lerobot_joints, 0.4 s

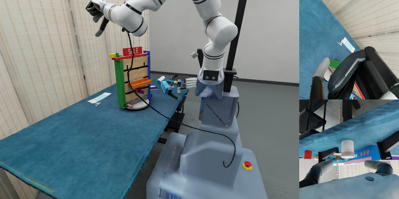R joints 2 -100 -31 -63 -98 106 -99, 196 -325 66, 70 -46 -54, 56 83 2, 61, tips -4 83 135, -14 135 153, -15 87 76, -34 79 72, -51 80 66. L joints -58 -27 9 -93 82 78 0, 500 292 507, 64 -28 -72, 47 -60 65, 83, tips 5 73 141, 18 147 151, 21 87 84, 37 78 73, 54 80 67. Camera 1 906 486, 34 -85 -40, -93 -37 -1
{"right_j1.pos": 1.6, "right_j2.pos": -100.3, "right_j3.pos": -31.3, "right_j4.pos": -62.9, "right_j5.pos": -98.1, "right_j6.pos": 105.8, "right_j7.pos": -99.0, "right_grip.pos": 59, "right_thumb_x.pos": -4.3, "right_thumb_y.pos": 83.4, "right_thumb_z.pos": 135.1, "right_index_x.pos": -13.8, "right_index_y.pos": 134.6, "right_index_z.pos": 152.9, "right_middle_x.pos": -15.4, "right_middle_y.pos": 86.8, "right_middle_z.pos": 76.4, "right_ring_x.pos": -34.2, "right_ring_y.pos": 78.7, "right_ring_z.pos": 72.5, "right_little_x.pos": -51.4, "right_little_y.pos": 80.2, "right_little_z.pos": 66.2, "left_j1.pos": -57.9, "left_j2.pos": -26.6, "left_j3.pos": 9.5, "left_j4.pos": -92.6, "left_j5.pos": 82.4, "left_j6.pos": 78.5, "left_j7.pos": 0.1, "left_grip.pos": 80, "left_thumb_x.pos": 5.5, "left_thumb_y.pos": 73.5, "left_thumb_z.pos": 140.9, "left_index_x.pos": 17.7, "left_index_y.pos": 147.0, "left_index_z.pos": 151.1, "left_middle_x.pos": 21.2, "left_middle_y.pos": 86.7, "left_middle_z.pos": 83.7, "left_ring_x.pos": 37.0, "left_ring_y.pos": 77.6, "left_ring_z.pos": 72.6, "left_little_x.pos": 54.4, "left_little_y.pos": 80.3, "left_little_z.pos": 67.3}

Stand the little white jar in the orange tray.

{"right_j1.pos": 0.4, "right_j2.pos": -102.8, "right_j3.pos": -30.9, "right_j4.pos": -57.3, "right_j5.pos": -97.7, "right_j6.pos": 105.5, "right_j7.pos": -100.0, "right_grip.pos": 56, "right_thumb_x.pos": -4.3, "right_thumb_y.pos": 83.4, "right_thumb_z.pos": 135.1, "right_index_x.pos": -13.8, "right_index_y.pos": 134.7, "right_index_z.pos": 152.9, "right_middle_x.pos": -15.4, "right_middle_y.pos": 86.8, "right_middle_z.pos": 76.4, "right_ring_x.pos": -34.2, "right_ring_y.pos": 78.7, "right_ring_z.pos": 72.5, "right_little_x.pos": -51.4, "right_little_y.pos": 80.2, "right_little_z.pos": 66.2, "left_j1.pos": -57.9, "left_j2.pos": -26.6, "left_j3.pos": 9.5, "left_j4.pos": -92.6, "left_j5.pos": 82.4, "left_j6.pos": 78.5, "left_j7.pos": 0.1, "left_grip.pos": 85, "left_thumb_x.pos": 5.4, "left_thumb_y.pos": 73.6, "left_thumb_z.pos": 140.8, "left_index_x.pos": 17.7, "left_index_y.pos": 146.8, "left_index_z.pos": 151.1, "left_middle_x.pos": 21.2, "left_middle_y.pos": 86.7, "left_middle_z.pos": 83.7, "left_ring_x.pos": 37.0, "left_ring_y.pos": 77.7, "left_ring_z.pos": 72.5, "left_little_x.pos": 54.3, "left_little_y.pos": 80.3, "left_little_z.pos": 67.3}
